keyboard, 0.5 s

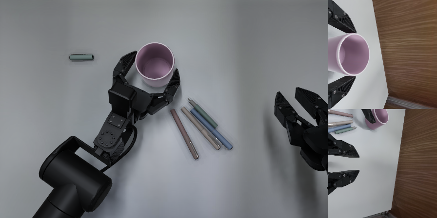R 231 536 97, -16 68 71, 97 -1 23, 34. L -38 637 212, 40 30 86, 91 -1 -42, 104. Camera 702, -4 99 14, 100 4 0

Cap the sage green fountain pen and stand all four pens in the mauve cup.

R> a11 f61 w21 k8 q5 l2 x2 L> d38 r57 s37 e18 x1
